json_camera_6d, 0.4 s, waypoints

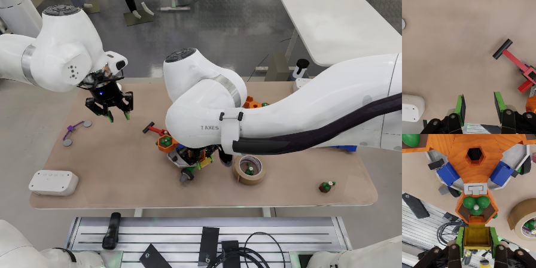R 9 86 656, 15 71 68, 83 -47 31, 40. L -273 -56 708, 2 56 83, 98 -17 10, 48. Camera 721, -2 -56 -83
{"right": {"position": [0.009, 0.086, 0.656], "rotation": [-0.538, -0.521, 0.663, 0.829, -0.468, 0.305], "gripper": 0.040}, "left": {"position": [-0.273, -0.056, 0.708], "rotation": [-0.197, -0.808, 0.555, 0.980, -0.172, 0.099], "gripper": 0.048}}

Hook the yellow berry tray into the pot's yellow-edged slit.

{"right": {"position": [0.010, 0.087, 0.658], "rotation": [-0.557, -0.590, 0.585, 0.825, -0.474, 0.309], "gripper": 0.001}, "left": {"position": [-0.274, -0.057, 0.707], "rotation": [-0.198, -0.809, 0.554, 0.980, -0.171, 0.100], "gripper": 0.048}}
